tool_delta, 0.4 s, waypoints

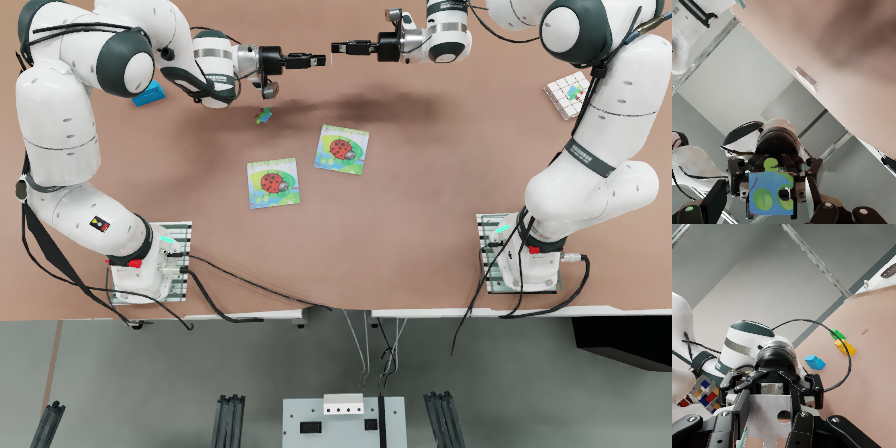R -9 940 790, -100 -1 -1, -1 71 71, 38. L -41 960 765, 100 0 1, -1 71 70, 69. Camera 1165, -1 96 30, 100 1 0

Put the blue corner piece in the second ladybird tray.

R500500500500500500490 L497503509500500501499
